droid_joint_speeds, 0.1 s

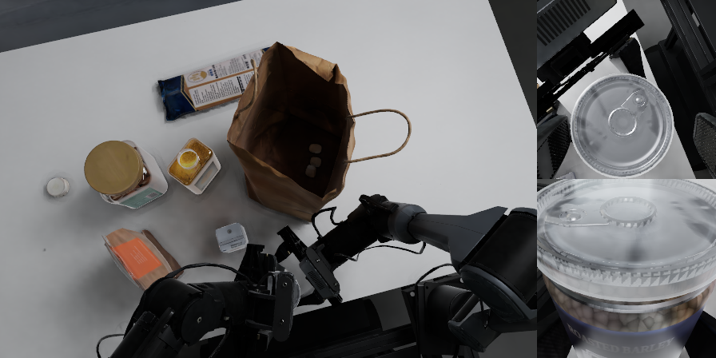R joints 47 114 -32 -88 -63 16, 119 3 72, -34 84 -42, 93 37 -1, 70. L joints -51 81 -53 -34 57 79, 114 19 156, -19 -48 -86, -93 36 1, 86. Camera 204 15 791, 16 -6 -99, -25 -97 2

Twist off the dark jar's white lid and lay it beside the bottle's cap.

[0.00, 0.00, 0.00, 0.00, 0.00, 0.00, 0.43, -0.08, 0.05, 0.03, -0.02, -0.10, -0.02, 0.13]
